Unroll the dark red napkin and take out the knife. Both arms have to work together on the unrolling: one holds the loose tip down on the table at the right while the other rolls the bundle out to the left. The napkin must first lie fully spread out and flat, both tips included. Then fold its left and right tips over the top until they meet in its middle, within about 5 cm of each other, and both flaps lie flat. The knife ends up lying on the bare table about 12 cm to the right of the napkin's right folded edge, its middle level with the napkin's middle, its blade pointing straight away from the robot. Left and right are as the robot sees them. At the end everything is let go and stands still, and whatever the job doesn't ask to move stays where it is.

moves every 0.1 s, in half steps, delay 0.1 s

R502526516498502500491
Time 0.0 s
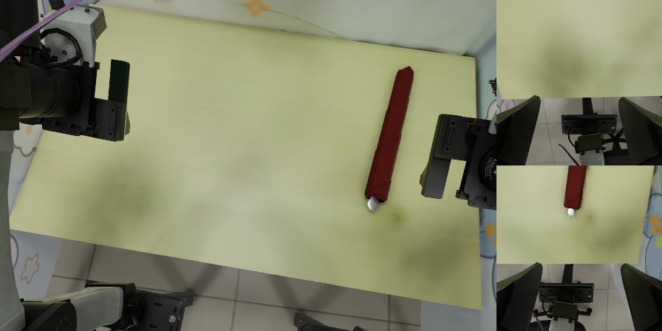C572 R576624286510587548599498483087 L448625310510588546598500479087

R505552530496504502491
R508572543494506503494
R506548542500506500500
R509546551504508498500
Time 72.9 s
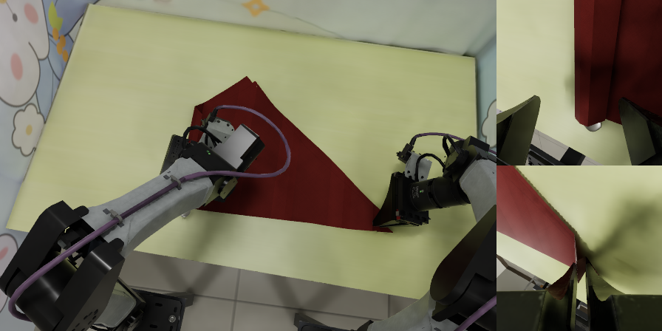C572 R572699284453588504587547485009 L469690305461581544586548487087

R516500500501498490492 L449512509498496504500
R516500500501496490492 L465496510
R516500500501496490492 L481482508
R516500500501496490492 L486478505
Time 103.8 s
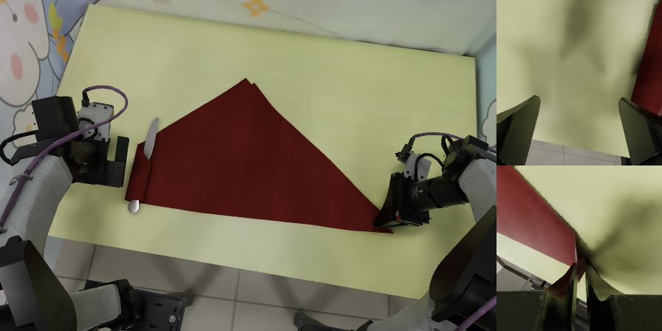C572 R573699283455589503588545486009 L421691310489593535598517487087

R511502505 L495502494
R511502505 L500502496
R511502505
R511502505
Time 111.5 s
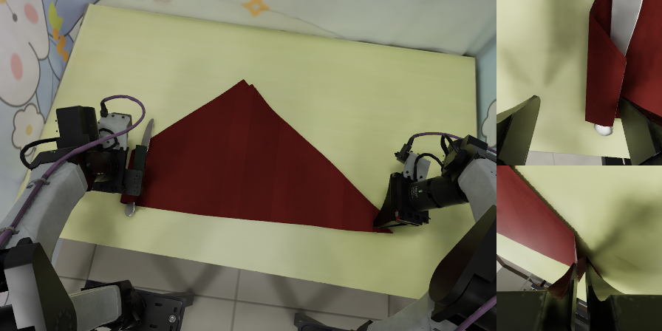C572 R572699283455589502588545487009 L432696306500595532599505486087

R515502507504502496493 L420470524507500525500
R515502505504502496493 L424474524507500527500
R513502507504502496493 L460478524505504512500
R513502507504502496493 L492484523504508500500
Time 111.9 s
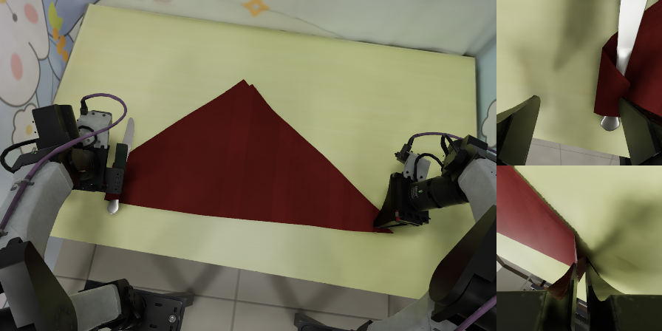C572 R573699283455589502588545487009 L420694306486593533598519490087

R513502507 L504486524503510490500
R513502507 L510488523503508488500
R513502507 L518488522505508485500
R513502507 L526488521504508483500
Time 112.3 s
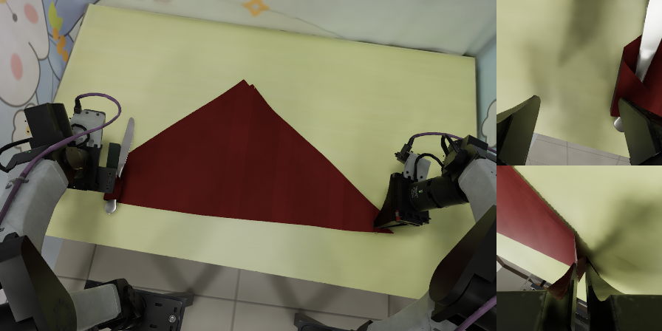C572 R573699283455589502588545487009 L415693307481593532597523490087

R513502507 L530488519504508483500
R513502507 L530488521504508483500
R513502507 L530488521504508483500
R513502507 L530488521504508483500
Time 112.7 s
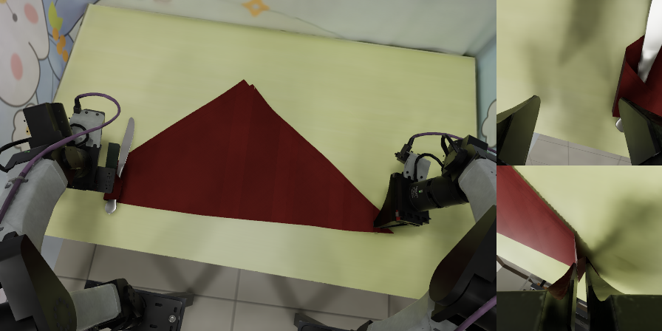C572 R573699283455589502588545487009 L415693307481593532597524489087

R513502507 L532492515502508482500
R513502507 L533500505500508482500
R511502507 L530508497498506484500
R513502507 L524508496499504488500
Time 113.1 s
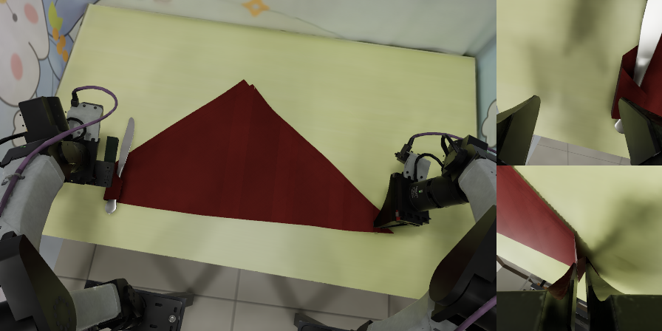C572 R573699283455589502588545487009 L416691310484592535597521489087

R513502507 L516506496499502492500
R511502507 L510504497
R513502507 L504502498
R513502507
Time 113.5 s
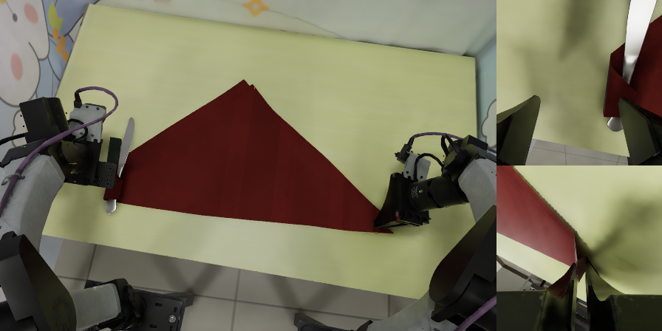C572 R573699283455589502588545487009 L418691309489593535598517487087

R511502505
R511502507
R513502507 L517490492
R511500505 L535478484
R511500505 L551488483
R513502507 L552496483
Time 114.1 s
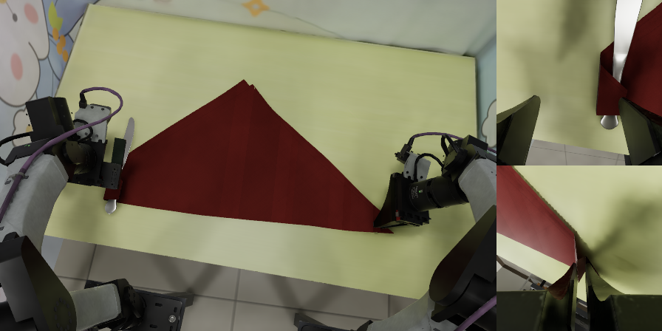C572 R573699283455589502588545487009 L422691309491594534598515485087

R513502507 L534514482502494504500
R513502507 L512528483500492504500
R513502507 L491528495505490508500
R513502507 L483526506507492507500
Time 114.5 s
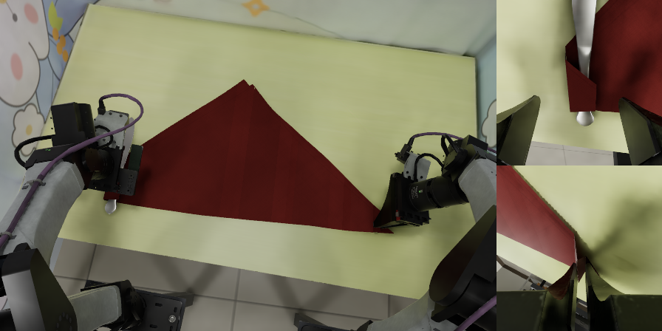C572 R573699283455589502588545487009 L429694306493595532598513483087

R511502507 L473518511507494507500
R511502507 L465512512507494507500
R513502507 L461506510505496508500
R511502505 L461504508505498508500
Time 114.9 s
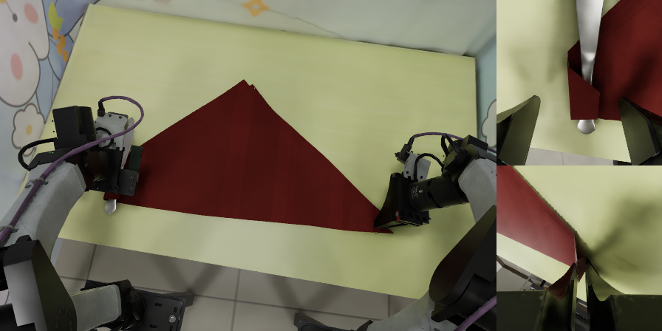C572 R573699283455589502588545487009 L427696307492594533598513486087

R511500505 L465504508503500506500
R511500507 L467500509505502508500
R511502505 L465498512505502508500
R513502507 L461498512505502508500
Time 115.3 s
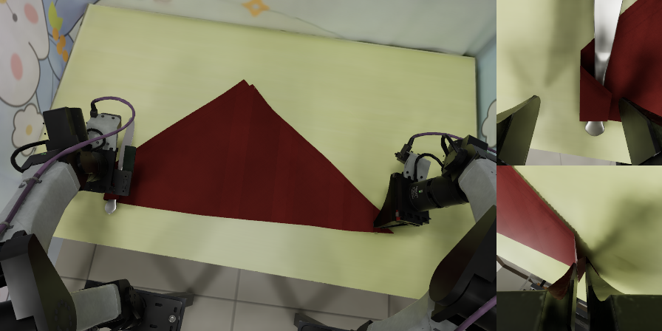C572 R573699283455589502588545487009 L424697306492594533598513487087

R511502507 L463496512505502508500
R511502507 L465496512503500510500
R511502507 L469496511503500514500
R511502505 L473496511503502512500
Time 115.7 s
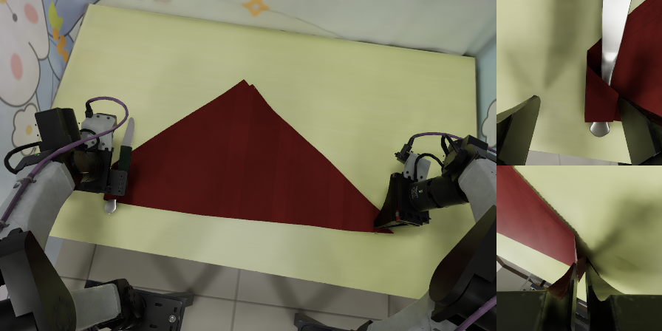C572 R573699283455589502588545487009 L423697306494594533599511487087

R511502505 L473496511503500512500
R511500505 L473496511503500512500
R511500505 L475496511503500512500
R511502505 L477496508503498512500
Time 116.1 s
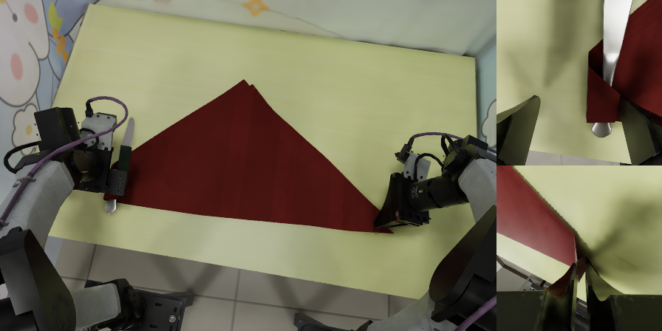C572 R573699283455589502588545487009 L422697307494594533598512486087

R513502507 L481498506503498510500
R511502507 L484498506503498508500
R511502505 L484498506503498508500
R511502505 L486498505503498508500
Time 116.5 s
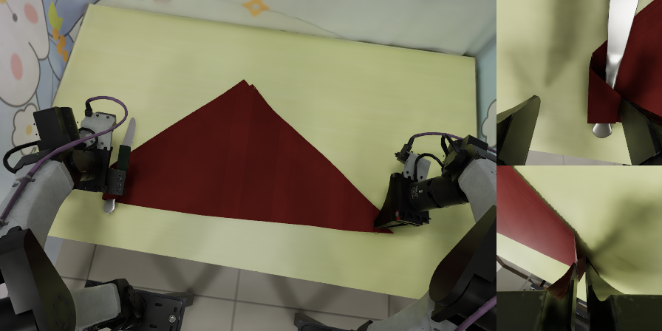C572 R573699283455589502588545487009 L422697307493594534598513485087

R511502505 L486498505503498506500
R511500505 L486498505503498506500
R511500505 L486498505503498506500
R511502505 L486498505503498506500
R511502507 L486498505503498506500
R511502507 L488498505501498506500
R511500507 L488498505503498506500
R511502505 L488498505501498506500
R511502507 L488498503501498506500
R511502507 L492500503
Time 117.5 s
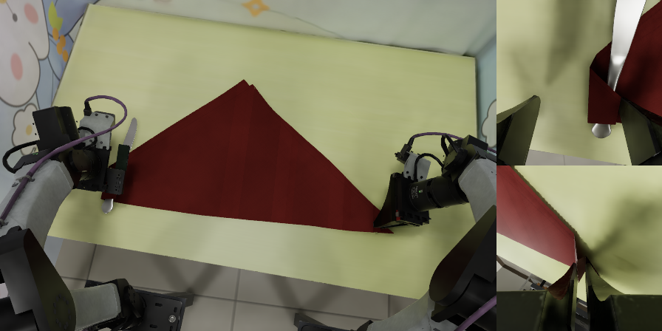C572 R573699283455589502588545487009 L421697308491594534598514486087

R511502505 L494500501
R511502505 L496500500
R511500505 L496500500
R511500505 L496500500
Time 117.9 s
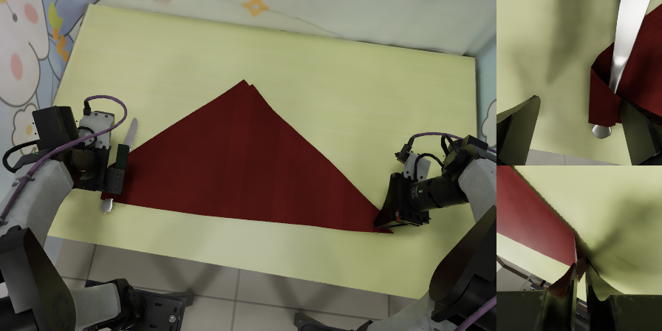C572 R573699283455589502588545487009 L420697308491594534598515486087

R511502505
R511502507
R511502507
R511502505
R511502505
R511502505
R511502505
R511502505 L492500501
R511502505 L488498501
R511500505 L486494501
R511500505 L482488502
R511502505 L482480502
R511502507 L480474504
R511502507 L476468504
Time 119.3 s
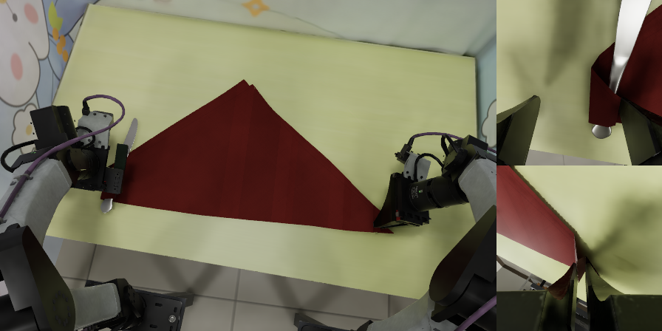C572 R573699283455589502588545487009 L420697308492594534598514486087

R511502505 L472466505
R511502505 L464468506503500506500
R511502505 L456470506503500508500
R511502505 L452476507503500510500
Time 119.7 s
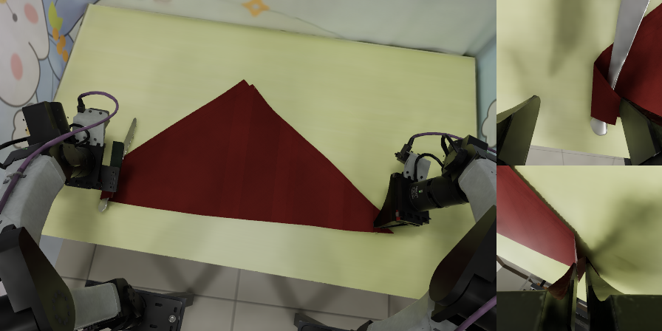C572 R573699283455589502588545487009 L419694308493594533598512486087

R511500505 L458482506503500508500
R511500505 L492492505502504496500
R511502505 L508496503501506488500
R511502507 L513496505501506486500
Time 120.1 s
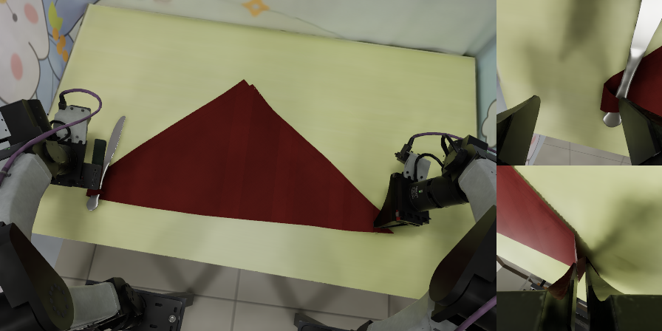C572 R573699283455589502588545487009 L408692309483593533597522489087

R511502507 L513496507503506486500
R511502505 L521496506502506484500
R511502505 L527496505502506484500
R511502505 L533496505502506484500
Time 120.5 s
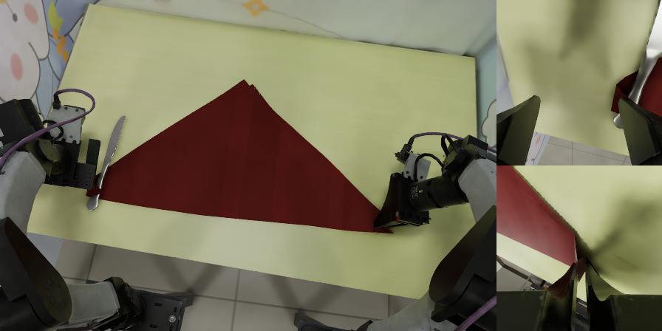C572 R573699283455589502588545487009 L405692309482593533597523489087

R511502505 L535496504502506482500
R511500505 L537496504502506482500
R511502505 L537496504502506482500
R511502505 L534498501502504484500
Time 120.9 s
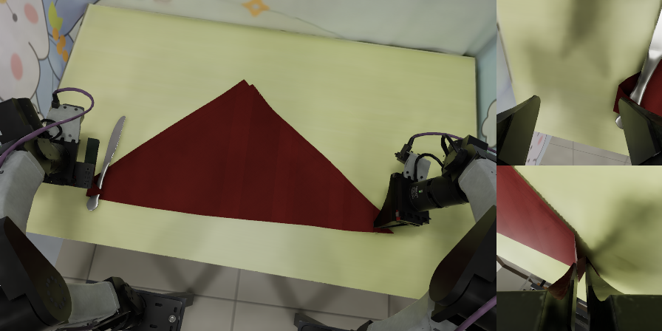C572 R573699283455589502588545487009 L405692309481592534596524488087

R511502507 L534502499500504484500
R511502505 L528500497501504486500
R511502505 L520500498501502490500
R511502505 L512498501501500494500
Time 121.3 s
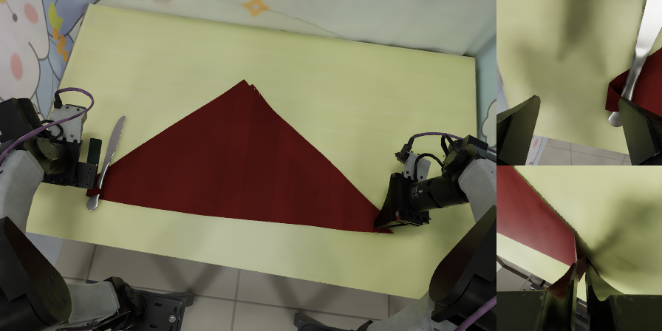C572 R573699283455589502588545487009 L407692309487593533597518486087

R511502505 L504496502
R511502505 L502496502
R511500505 L498494502
R511502505 L498494502
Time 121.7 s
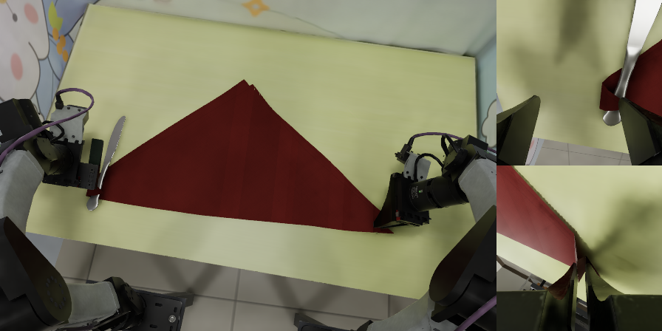C572 R573699283455589502588545487009 L409692309490594533598515486087

R511502505 L498494502
R511502507 L498494502
R511502507 L498496502
R511502505 L498496502
R511502505
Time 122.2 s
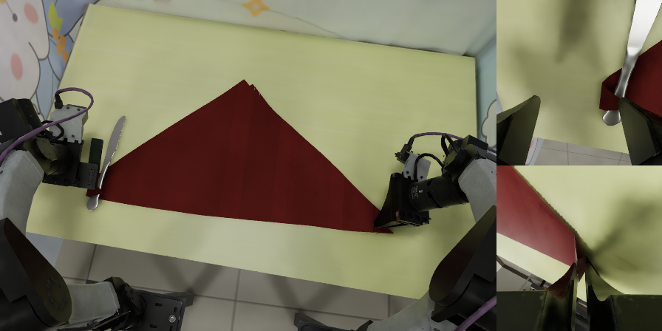C572 R573699283455589502588545487009 L409692309490594534598516487087

R511502505
R511502505
R511502505 L520498516503504494460
R511500505 L541498532506508483460
R511502505 L563498544509514475461
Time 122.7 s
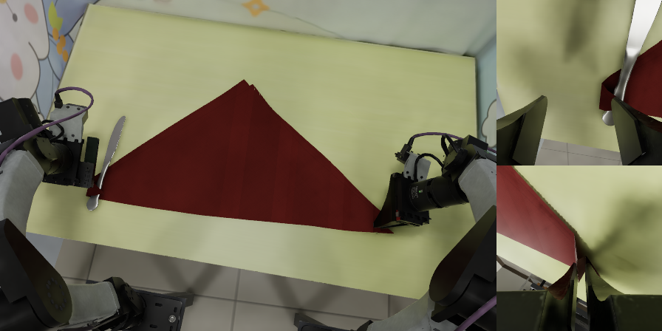C572 R573699283455589502588545487009 L409691310490593535598515486060

R511502505 L571504543507514469484
R511502507 L557514526501512474490
R511502507 L550526521498508476500
R511502505 L546536515494506481500
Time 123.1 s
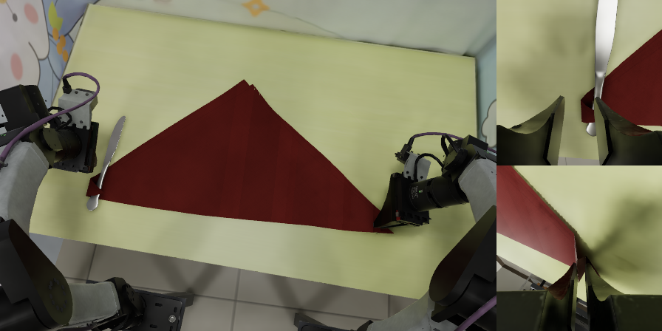C572 R573699283455589502588545487009 L417688317501591542598508481032

R511502507 L539536512494504483500
R511502507 L529538511497504488500
R511502505 L519538510497502492500
R511502505 L515542511497500494500
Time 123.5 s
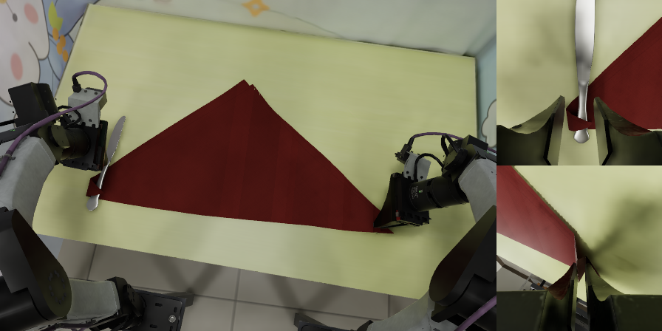C572 R573699283455589502588545487009 L422690319507591541598502479032

R511502505 L513540507497500494500
R511500505 L510542501495500494500
R511502505 L508546497495502494500
R511502505 L509552493493502495500
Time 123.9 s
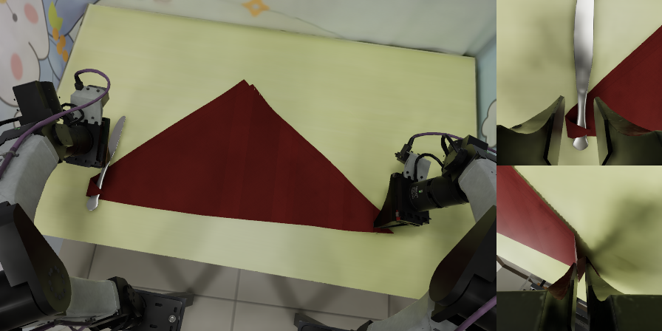C572 R573699283455589502588545487009 L422691321507591542598502479032

R511502507 L511556491493502495500
R511502505 L511552489493502495500
R511502505 L511546489493502495500
R511502505 L511540489493502495500
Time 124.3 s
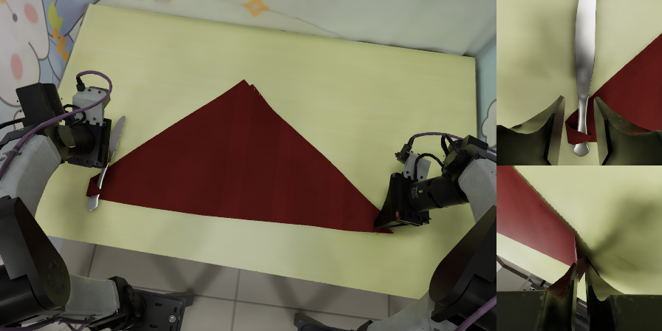C572 R573699283455589502588545487008 L422693321507590542598502479032

R511502505 L511540487493502495500
R511502505 L513540485493502493500
R511502505 L511534487493502495500
R511500505 L507518493
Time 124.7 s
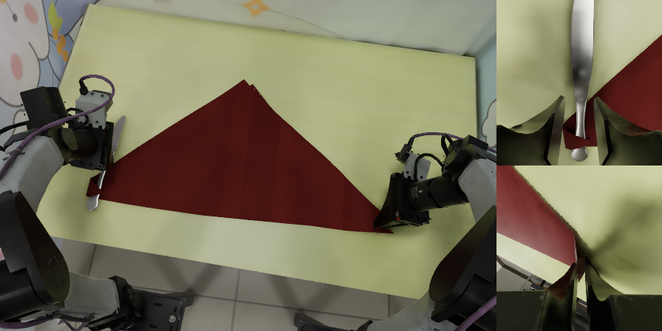C572 R573699283455589502588545487008 L423697320508591540598501479032

R511502505 L502504502
R511502505
R511502507
R511502505
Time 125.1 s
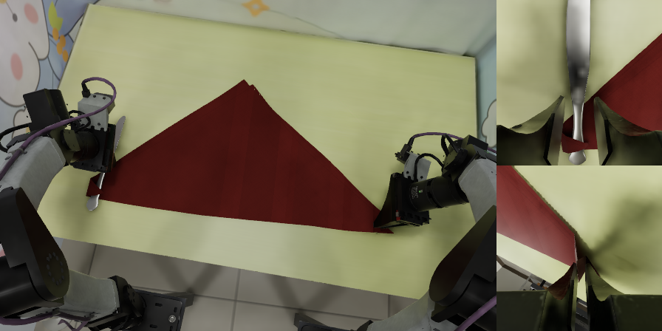C572 R573699283455589502588545487008 L423698320509591540598500479032

R511502507 L502504498
R511502505 L502504498
R511500505
R511500505
R511502505
R511502507
R511502507 L500502498498500500468
R511502507 L500502498498500500468
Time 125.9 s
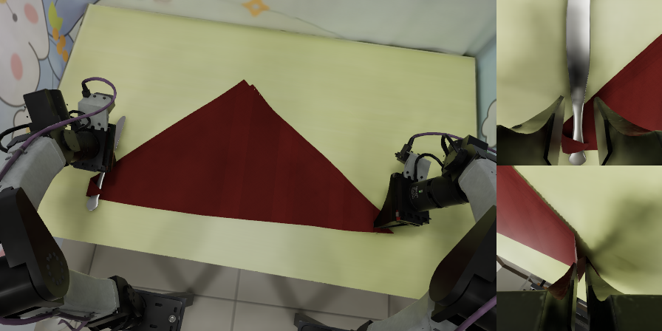C572 R573699283455589502588545487008 L424698320510591540598498478024

R511502507 L490502499498498504484
R511502507 L486502497498498504486
R511502505 L486502497498498504486
R511502507 L488502497498498504486
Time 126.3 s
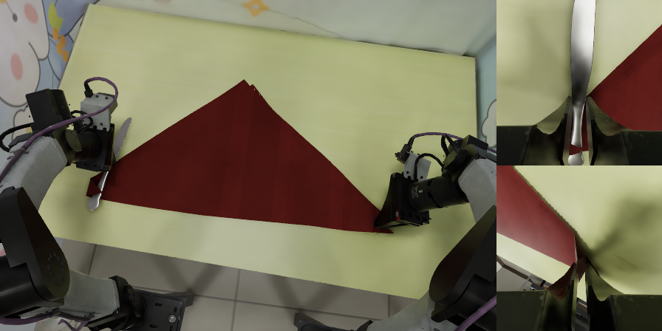C572 R573699283455589502588545487008 L425698320512591540597497478015

R511502507 L490502499
R511502505 L492502499
R511502507 L492502499
R511502505 L492502499
R511502505 L492502499
R511502505 L492500499
R511502505 L492502499
R511502505 L492502499
R511502505 L492502499
R511502505 L492502499
R511500505 L492500499
R511502505 L492502499
R511502505 L492502499
R511502507 L488492499
R511502507 L484484502
R511502505 L474482503
R511502507 L464480504
R511502505 L454480505
R511502505 L450480505
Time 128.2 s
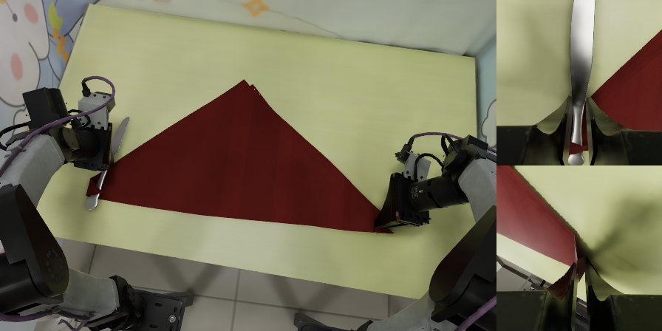C572 R573699283455589502588545487008 L423698320512591540598497478015

R511502505 L454482505
R511502505 L456484504
R511502505 L464484504
R511502505 L468488503
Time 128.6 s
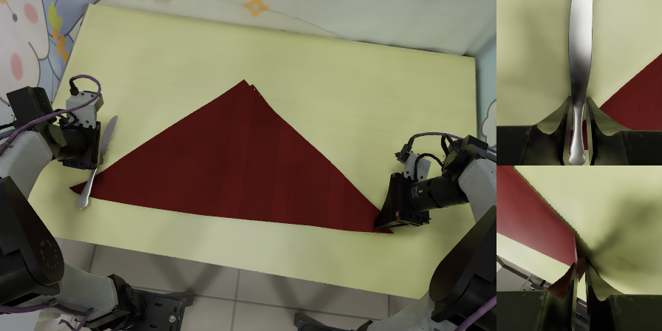C572 R573699283455589502588545487008 L417698321511591540598498479015

R511502505 L472490503
R511502505 L470492503
R511502505 L474492501
R511502505 L474494501
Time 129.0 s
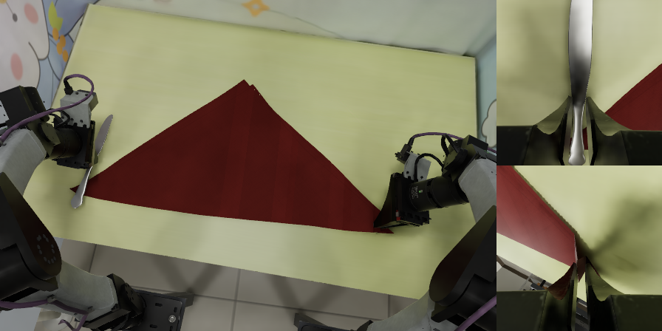C572 R573699283455589502588545487008 L415698322511591540598498479015

R511502505 L474496501
R511502505 L468496501
R511502505 L470498501
R511502505 L476496500
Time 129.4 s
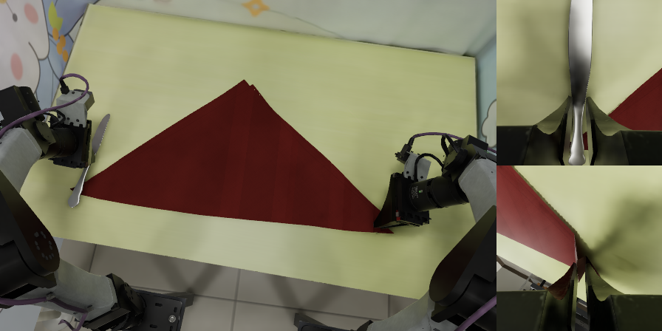C572 R573699283455589502588545487008 L413698322512591540598497478015

R511502505 L480498498
R511502505 L482498498
R511502505 L482498498
R511502507 L482498498
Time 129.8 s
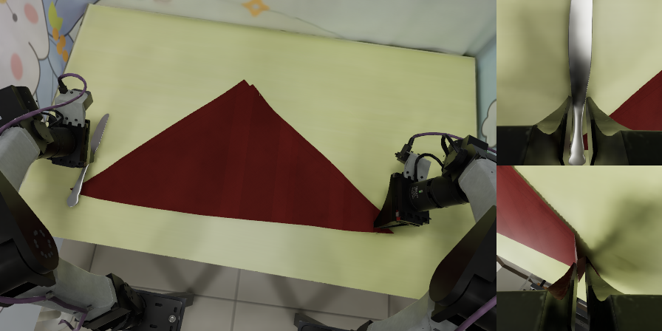C572 R573699283455589502588545487008 L413698322512591540598497478015

R511502505 L482498498
R511502505 L482498498
R511502507 L482496498
R511502507 L482498498
R511502505 L482498498
R511502507 L482498498
R511502507 L482498498
R511502505 L482498498
R511502507 L480494498
R511502505 L478492498
R511502507 L472492499
R511502507 L466492499
R511502505 L462492500
R511502507 L464492500
R511502507 L468486505
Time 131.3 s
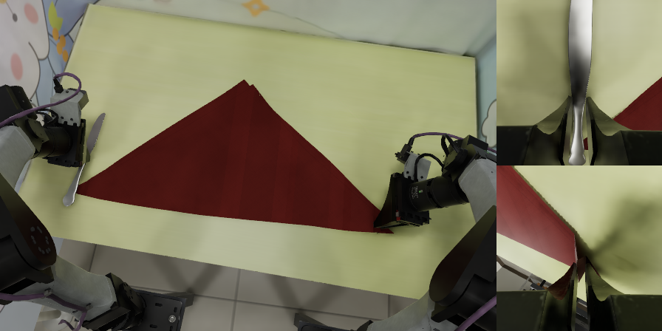C572 R573699283455589502588545487008 L410698323512591541598497478015

R511502507 L473480511
R511502507 L482468524
R511502507 L492456535
R511502507 L509448547
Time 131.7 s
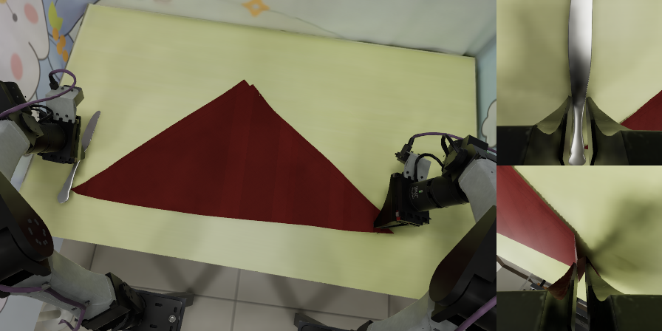C572 R573699283455589502588545487008 L407698325510591539598498478015

R511502507 L523444552
R511502507 L535452545
R511502507 L536462537
R511502507 L531468527498496496490
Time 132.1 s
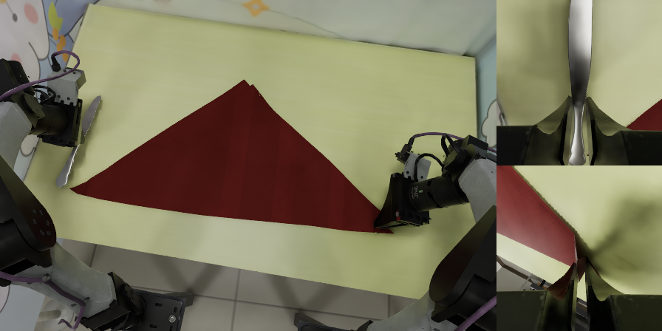C572 R573699283455589502588545487008 L408694333509591540597501476015

R511502507 L525468524500494496490
R511502507 L523466524500494496490
R511502507 L520466522
R511502507 L518466522
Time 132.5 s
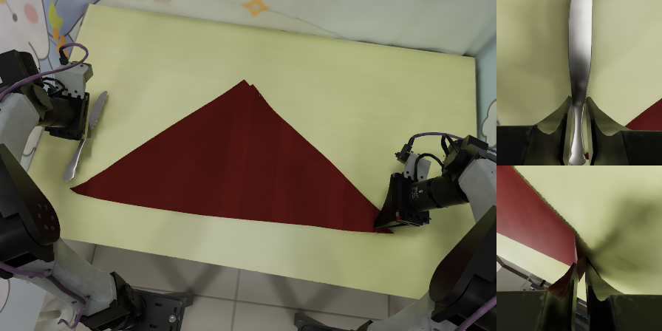C572 R573699283455589502588545487008 L411693336509592539597500477015

R511502507 L520468520
R511502507 L520468520
R511502507 L518468518
R511502507 L514468515
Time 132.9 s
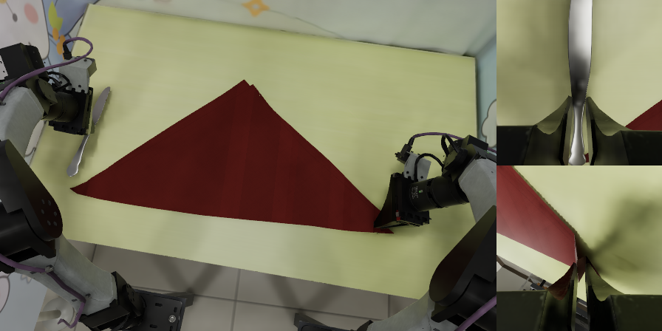C572 R573699283455589502588545487008 L413693338509592538597500478015

R511502507 L511468511
R511502507 L509470507
R511502507 L509470507
R511502507 L509470507
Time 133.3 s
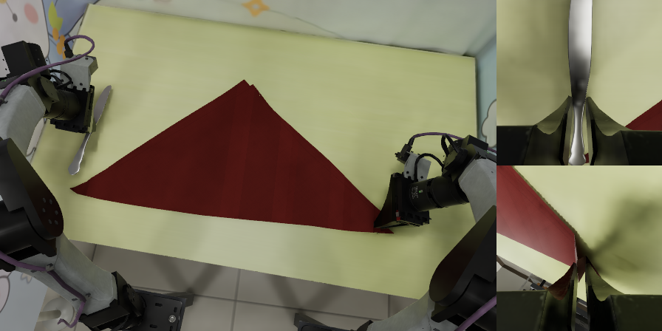C572 R573699283455589502588545487008 L414693339509592538598500478015

R511502507 L509470507
R511502507 L507472507
R511502507 L504480504
R511502507 L504486502
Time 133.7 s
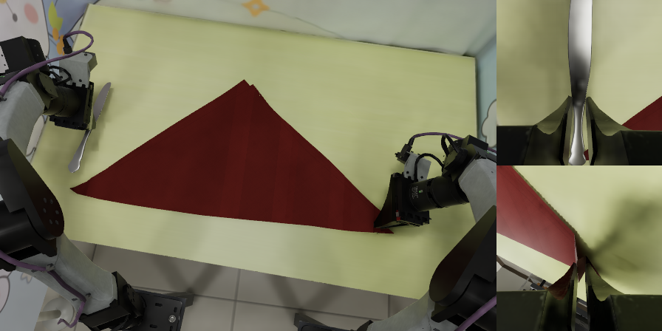C572 R573699283455589502588545487008 L414691340509592538598499479015

R511502507 L502488500
R511502507 L502488502
R511502507 L500488504
R511502507 L501488506
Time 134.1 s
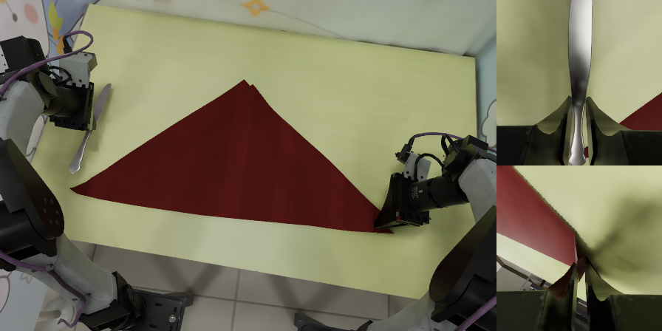C572 R573699283455589502588545486008 L415691339509592537598498479015

R511502507 L501488506
R511502507 L501488506
R511502507 L500490504
R511502507 L500492504
R511502507 L500494504
R511502507
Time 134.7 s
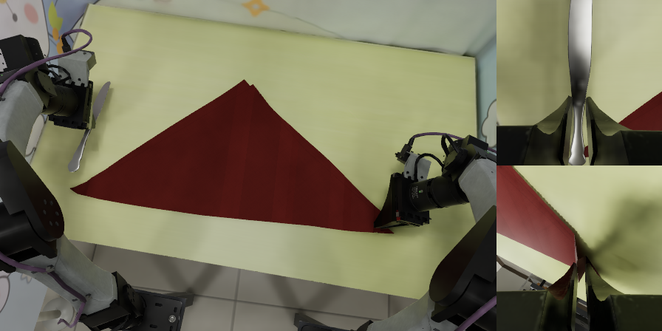C572 R573699283455589502588545486008 L415690339509592538598499479015

R511502507
R511502507
R506498503504502496537
R504494502504502496537
